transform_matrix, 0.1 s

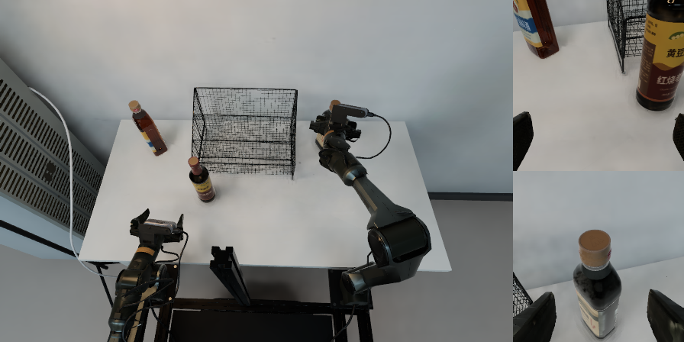R 448 -246 252, 85 -19 -49, -23 -97 -1, 65. L 172 280 129, 92 -7 -40, -12 -99 -9, 100. Camera -139 -31 982, 48 3 -87, 2 -100 -2
right matrix: 0.470 -0.227 0.853 0.448 -0.120 -0.974 -0.193 -0.246 0.874 -0.011 -0.485 0.252; gripper: 0.065
left matrix: 0.384 -0.118 0.916 0.172 -0.126 -0.989 -0.075 0.280 0.914 -0.087 -0.395 0.129; gripper: 0.100

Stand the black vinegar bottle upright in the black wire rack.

right matrix: 0.453 -0.243 0.858 0.459 -0.112 -0.970 -0.216 -0.243 0.884 0.001 -0.467 0.254
